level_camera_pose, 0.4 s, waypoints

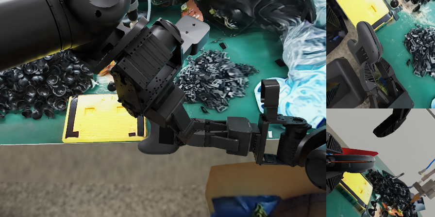R 12 649 269, -99 1 11, 9 67 74, 30. L -31 570 242, 1 100 0, 82 -1 -58, 87. Camera 710, -4 90 44, 100 4 0
R503662317401501511509567574030 L492643310501600500582499442087

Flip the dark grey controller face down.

R503661317401500511503596529015 L492643310501600499582499442087
